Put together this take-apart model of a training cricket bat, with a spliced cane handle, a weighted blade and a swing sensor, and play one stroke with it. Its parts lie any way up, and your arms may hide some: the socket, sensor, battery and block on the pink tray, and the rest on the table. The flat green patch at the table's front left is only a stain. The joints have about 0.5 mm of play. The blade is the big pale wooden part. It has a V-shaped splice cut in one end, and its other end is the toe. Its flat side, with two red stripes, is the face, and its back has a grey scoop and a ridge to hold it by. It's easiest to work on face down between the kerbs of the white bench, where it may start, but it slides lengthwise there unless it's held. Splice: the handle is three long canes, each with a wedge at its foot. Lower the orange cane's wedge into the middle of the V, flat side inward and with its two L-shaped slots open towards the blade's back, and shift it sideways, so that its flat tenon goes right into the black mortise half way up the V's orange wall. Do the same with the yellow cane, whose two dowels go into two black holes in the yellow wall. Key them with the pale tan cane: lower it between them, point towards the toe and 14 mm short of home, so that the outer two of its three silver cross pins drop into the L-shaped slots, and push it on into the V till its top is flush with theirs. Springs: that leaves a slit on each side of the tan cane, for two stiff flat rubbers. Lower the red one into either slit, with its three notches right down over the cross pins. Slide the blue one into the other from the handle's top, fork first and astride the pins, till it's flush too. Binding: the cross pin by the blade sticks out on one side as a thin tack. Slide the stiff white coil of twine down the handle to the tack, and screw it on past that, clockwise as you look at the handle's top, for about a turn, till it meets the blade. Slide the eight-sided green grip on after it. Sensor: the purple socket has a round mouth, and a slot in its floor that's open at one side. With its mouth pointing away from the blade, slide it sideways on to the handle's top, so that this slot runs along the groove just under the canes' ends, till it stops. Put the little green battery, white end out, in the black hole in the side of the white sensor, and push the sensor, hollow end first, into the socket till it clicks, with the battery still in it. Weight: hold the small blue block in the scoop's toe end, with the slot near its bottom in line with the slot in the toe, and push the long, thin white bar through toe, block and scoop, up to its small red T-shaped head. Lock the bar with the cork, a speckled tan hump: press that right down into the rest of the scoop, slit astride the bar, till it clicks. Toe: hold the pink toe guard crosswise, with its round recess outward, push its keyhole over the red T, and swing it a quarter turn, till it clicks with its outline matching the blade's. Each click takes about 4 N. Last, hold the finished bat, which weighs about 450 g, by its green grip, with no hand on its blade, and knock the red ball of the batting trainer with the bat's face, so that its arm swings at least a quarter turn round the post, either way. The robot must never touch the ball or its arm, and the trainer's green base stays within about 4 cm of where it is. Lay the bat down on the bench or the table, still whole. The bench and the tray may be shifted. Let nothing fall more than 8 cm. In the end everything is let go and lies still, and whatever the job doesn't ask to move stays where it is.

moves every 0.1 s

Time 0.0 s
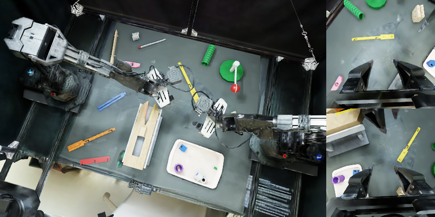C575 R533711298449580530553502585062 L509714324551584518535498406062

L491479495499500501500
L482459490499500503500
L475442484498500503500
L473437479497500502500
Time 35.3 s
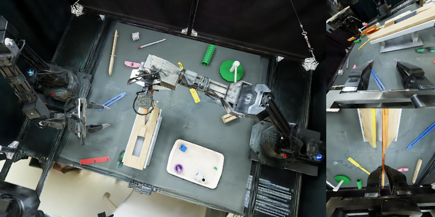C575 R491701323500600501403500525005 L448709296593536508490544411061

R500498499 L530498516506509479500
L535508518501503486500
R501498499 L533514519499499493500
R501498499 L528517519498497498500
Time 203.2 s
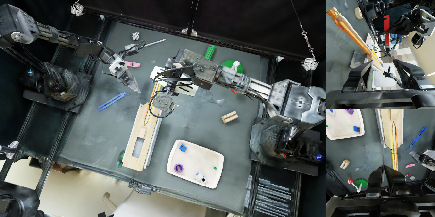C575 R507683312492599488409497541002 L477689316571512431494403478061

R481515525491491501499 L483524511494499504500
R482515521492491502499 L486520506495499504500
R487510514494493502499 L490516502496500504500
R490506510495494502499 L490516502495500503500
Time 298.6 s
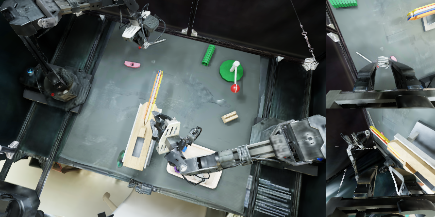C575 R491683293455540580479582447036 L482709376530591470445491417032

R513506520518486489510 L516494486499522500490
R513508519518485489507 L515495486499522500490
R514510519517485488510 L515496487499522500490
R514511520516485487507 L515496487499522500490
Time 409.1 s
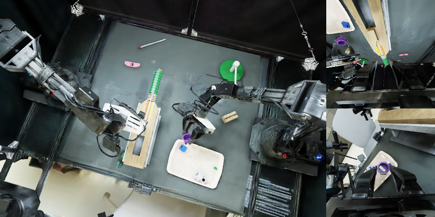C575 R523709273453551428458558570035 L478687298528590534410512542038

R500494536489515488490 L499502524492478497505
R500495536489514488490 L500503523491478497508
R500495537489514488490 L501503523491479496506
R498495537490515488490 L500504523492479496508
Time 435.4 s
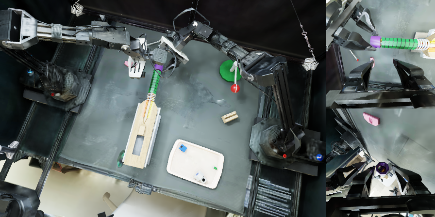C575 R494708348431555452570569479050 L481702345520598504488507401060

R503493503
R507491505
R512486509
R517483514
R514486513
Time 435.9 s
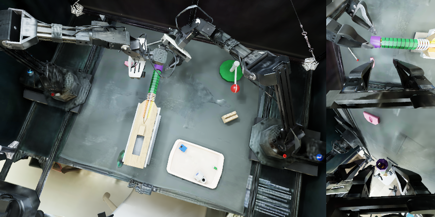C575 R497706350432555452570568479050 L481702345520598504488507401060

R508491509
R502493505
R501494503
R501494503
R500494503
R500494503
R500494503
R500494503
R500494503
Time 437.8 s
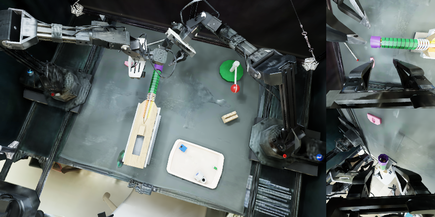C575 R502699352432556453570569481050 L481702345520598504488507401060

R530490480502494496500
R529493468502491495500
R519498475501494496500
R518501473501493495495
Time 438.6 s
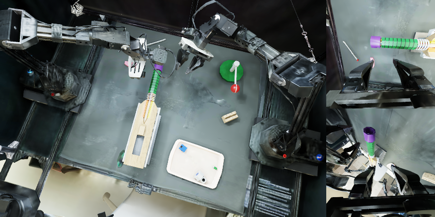C575 R519693336446566448579562498045 L481702345520598504488507401060

R519507465501491494500
R522505459502489493500
R515506469501491494500
R515507468501491494492
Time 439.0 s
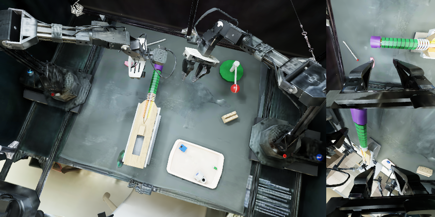C575 R524692327455571446581558507044 L481702345520598504488507401060

R519509464501490493492
R522509458502488492500
R515509468501491494500
R515511468501490494500
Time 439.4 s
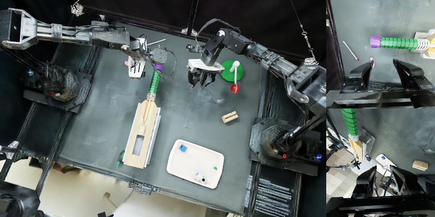C575 R531692316465576445584552519038 L481702345520598504488507401060

R518513464501489492500
R520513458502488491500
R514512468500491493500
R515514469501491493492
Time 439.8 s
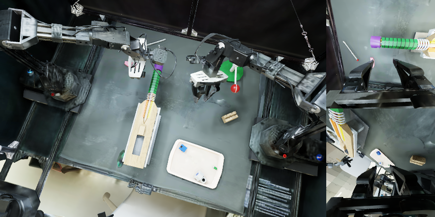C575 R536693305477580445584545530035 L481702345520598504488507401060

R517516465501490491492
R519517458502488491495
R513515468501491492500
R513517469501491492495
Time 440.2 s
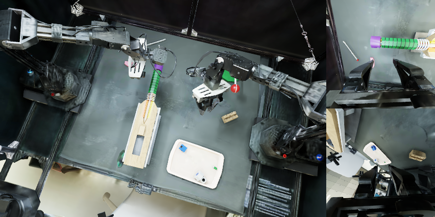C575 R540695295487584447582539541030 L481702345520598504488507401060

R515520465502490490495
R517521458502487489500
R513518469501490492500
R513519471501491492500
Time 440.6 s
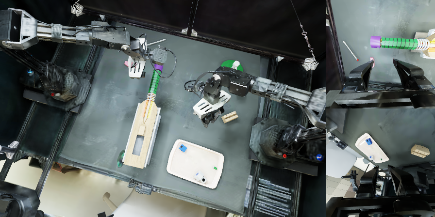C575 R544698285499586449579532552026 L481702345520598504488507401060

R514522468503491490500
R515525460503488489500
R514526458503486489500
R513528460504486489500
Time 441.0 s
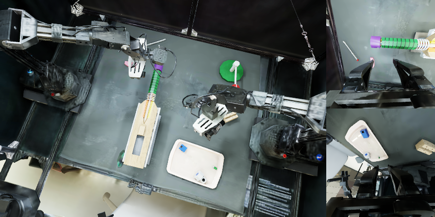C575 R547703273511588455574523563026 L481702345520598504488507401060

R513530461504487488500
R512533461504487487500
R511535462504487487500
R510536463504487487500
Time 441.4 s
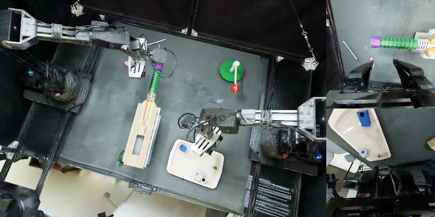C575 R548710260526589462566512574026 L481702345520598504488507401060

R510528475503491490500
R506525482503493492500
R502525485503494492500
R501526485503494492500
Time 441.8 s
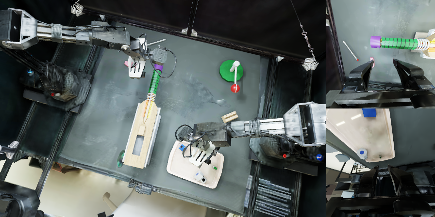C575 R548717252535588468560506580026 L481702345520598504488507401060

R501525485503494493500
R502520490502496494500
R505519493501497495500
R507519494501497495500
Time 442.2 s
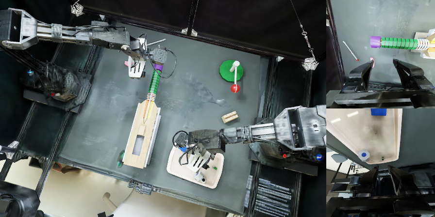C575 R547720250537588469558504582026 L481702345520598504488507401060

R507517496501498495500
R509517495501498496500
R510517496501498496500
R511517496501498495500
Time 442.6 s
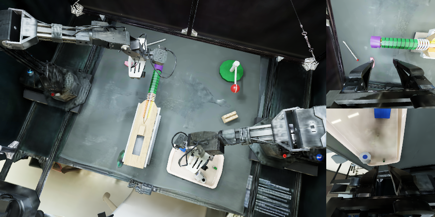C575 R547722249536588470557504582026 L481702345520598504488507401060

R514518496501498494500
R516519496501499494500
R515519495501499495500
R514516496501499495500
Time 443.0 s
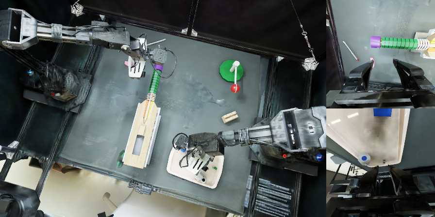C575 R548724249536589470557504582026 L481702345520598504488507401060

R513514498501498494500
R513512499501498494500
R513512498500498494500
R512512498501498494500
R512512499501498494500
R512511499501498495500
R511511498501499495500
R511511498501499495500
R512511499501498495500
R512511499501498495500
R512511499501498495500
R512511499501499495500
R512511499501499495500
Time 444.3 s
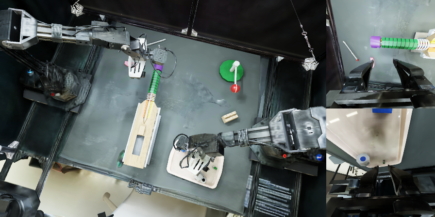C575 R549725248537588471557503582026 L481702345520598504488507401060

R509509499500499496500
R508508499500499496500
R508508500501499496500
R508508500501499496500
R507508499500499496500
R507507499500499497500
R507507499501499497500
R507507499501499497500
R507507499500499497500
R507507500500499497500
R507507500500499496500
R510510499500499496500
R512512497501499497500
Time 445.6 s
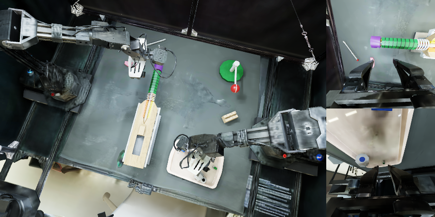C575 R549726248538588471557503582026 L481702345520598504488507401060

R512512497501499497500
R511512496500499497500
R512512497500499497500
R512512498500499496500
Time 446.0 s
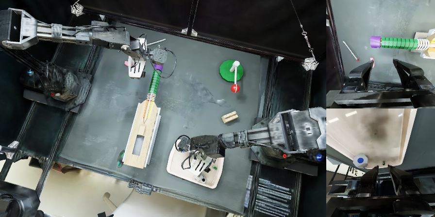C575 R551728247538588471557503582026 L481702345520598504488507401060

R511512497500498496500
R511511497500499496500
R511511498501499496500
R511511498501499496500
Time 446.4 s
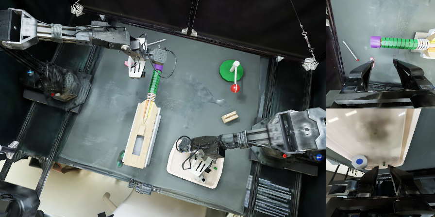C575 R551729247538588471557503582026 L481702345520598504488507401060

R510511498501498497500
R510511498500499497500
R510509499500499496500
R509508499500499496500
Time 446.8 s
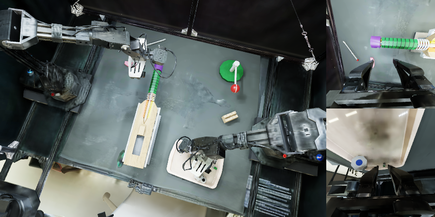C575 R552730246538588471557503582026 L481702345520598504488507401060

R509508500501499496500
R509507500501499496500
R508507500500499496500
R508507500500499497500
R509507500501499497500
R508507500501499497500
R508506500500499497500
R508506500500499496500
R508506499500499496500
R508506499501499497500
R507507499501499497500
R508507500501499497500
R508506500500499497500
R508506500500499497500
R508506500501499496500
R508506500501499497500
R508506500501499497500
R507506500500499497500
R508506500500499497500
R508506500501499497500
R508507500501499497500
R508506500501499497500
R508506500500499496500
R509507500500499496500
R510508500501499497500
R511510500501499497500
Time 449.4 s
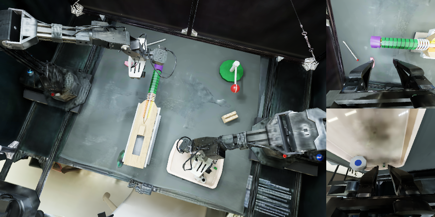C575 R552731246538588471557503582026 L481702345520598504488507401060

R511510500500499497500
R511509500500499496500
R511509500500499496500
R511510500501499496500
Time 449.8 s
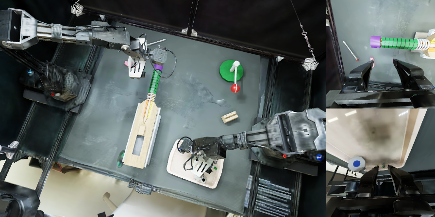C575 R553732246538588471557503582026 L481702345520598504488507401060

R512510499501499497500
R511509500500499496500
R510508499500499496500
R509507499500499496500
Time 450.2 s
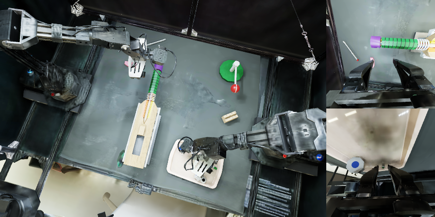C575 R554732246538588471557503582026 L481702345520598504488507401060

R509507500500499497500
R509507500500499497500
R509507500501499497500
R509506500501499496500
R508506500501499496500
R509506500500499496500
R508506500500499497500
R508506499501499497500
R508507500501499497500
R508506500501499497500
R508506500500499497500
R508506500500499497500
R508506500501499496500
R508506500501499496500
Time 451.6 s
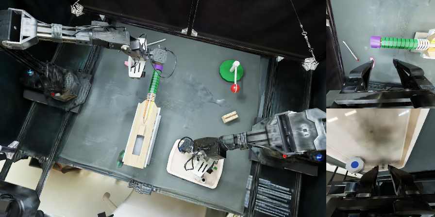C575 R554733246538588471557503582026 L481702345520598504488507401060

R508506500501499497500
R508506500500499497500
R507506500500499497500
R508506500501499497500
R508507500501499497500
R507506500501499497500
R508506500500499496500
R508506500500499497500
R508506500501499497500
R507507500501499497500
R508508500501499497500
R508508500500499497500
R508509499500499496500
R509509500500499496500
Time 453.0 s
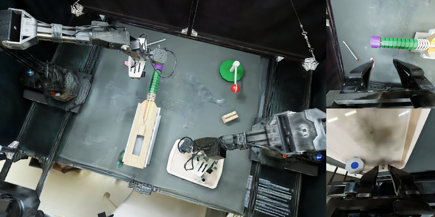C575 R554733246538588471557503582026 L481702345520598504488507401060

R509509500501499496500
R508509500501499497500
R508509500501499497500
R500500500500500500500
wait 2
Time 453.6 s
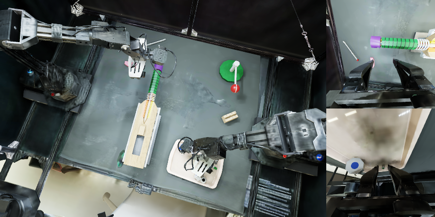C575 R554733246538588471557503582026 L481702345520598504488507401060

R502502500
R501503500
R502502500
R502503500
R503504500
R503505500
R505505500
R506505500
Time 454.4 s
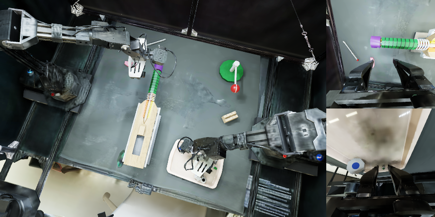C575 R553733246536588471557504582026 L481702345520598504488507401060

R507506500
R508506500
R509506500
R500500500500500500500
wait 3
R502501500
R504501499
R505501499
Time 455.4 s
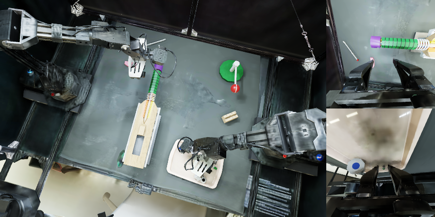C575 R553733246536588470557504582026 L481702345520598504488507401060

R505500499
R506500498
R506500498
R505500498
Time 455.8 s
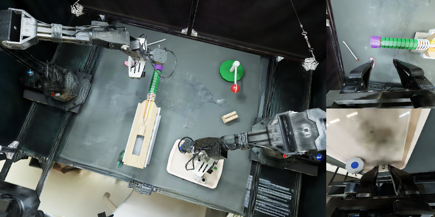C575 R554733246536588470557504582026 L481702345520598504488507401060

R504500498
R504501499
R504501499
R503500499
R503500499
R503500499
R503501499
R503501499
R503501499
R503501499
R503501499
hold
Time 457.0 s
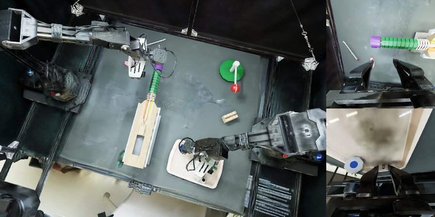C575 R555733245536588471557504582026 L481702345520598504488507401060

hold
hold
hold
R500500501
R499500501
R499501501
R498500502
R498500502
R499500502
hold
R498500501
R498500501
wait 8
R499501501
R498500501
R499501501500500500474
R499500501500500500474
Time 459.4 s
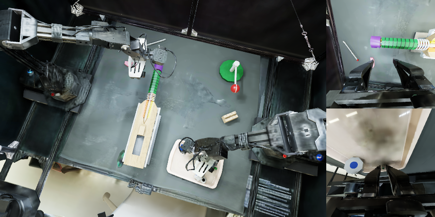C575 R554733246536588471557504582010 L481702345520598504488507401060

R499500500500500500486
R500500500500500500493
R500500500500500500493
R500500500500500500493
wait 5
R500492500
R500484500
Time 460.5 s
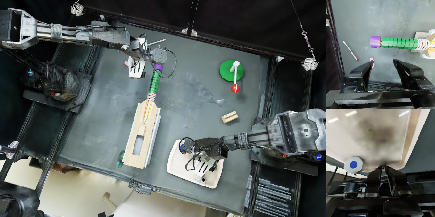C575 R555733246537588471557503582007 L481702345520598504488507401060

R498473499501500503493
R496465498503499507493
R496473496505498511493
R496483494507497514493
